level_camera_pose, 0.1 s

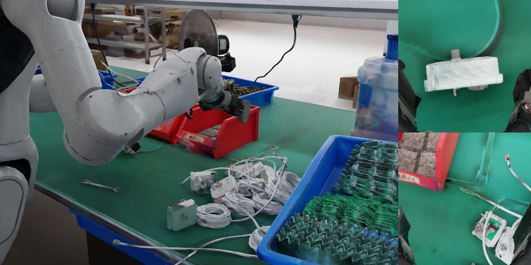R 77 350 1152, 34 60 72, 90 0 -43, 120. L -225 502 1308, 47 81 35, 61 0 -79, 112. Camera 525, 0 33 94, 100 0 0
R519587538534560572590500457120 L444625577547581535561500421112

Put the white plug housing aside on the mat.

L444625577547581535561499421108
